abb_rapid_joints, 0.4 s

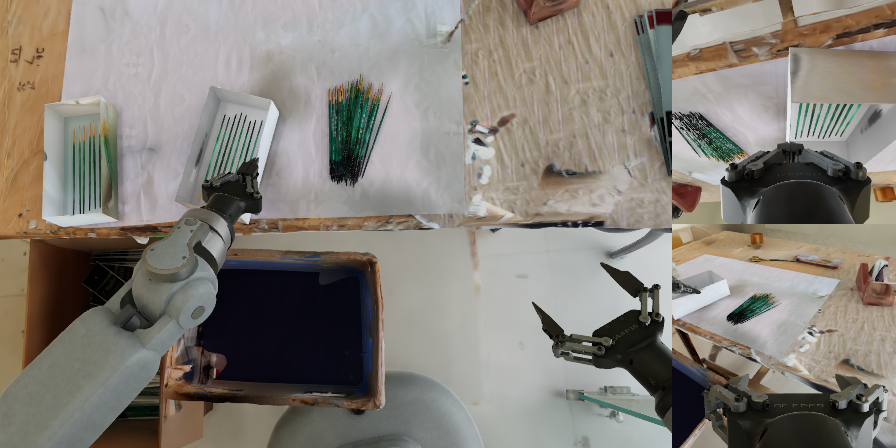R joints -121 73 71 135 20 -33 -37, 296 -334 162, 77 23 -60, 28 -96 -1, 102. L joints 30 -51 37 -94 112 -26 29, 597 46 55, 68 -35 -65, 46 89 0, 2. Camera 300 -71 858, 20 2 -98, -23 -97 -6
T_ROB_R: MoveAbsJ [-121.3,72.6,70.7,135.4,19.9,-32.9,-37.4], vmax, fine, tool0;
T_ROB_R: g_MoveTo 101.8;
T_ROB_L: MoveAbsJ [30.2,-50.5,37.0,-94.4,111.5,-25.9,29.2], vmax, fine, tool0;
T_ROB_L: g_MoveTo 2.1;

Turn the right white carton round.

T_ROB_L: MoveAbsJ [24.7,-45.7,40.5,-92.2,116.1,-28.8,10.9], vmax, fine, tool0;
T_ROB_L: g_MoveTo 0.6;
